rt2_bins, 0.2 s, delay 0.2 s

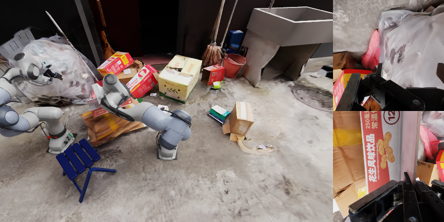R 133 -17 442, 51 39 -77, 63 44 64, 2. L 351 536 410, 51 -1 -86, -2 100 -2, 88. Camera -719 -481 1163, 70 2 -71, 5 -100 2

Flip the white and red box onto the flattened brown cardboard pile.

0 119 122 110 130 124 127 255 128 128 128 128 128 128 0
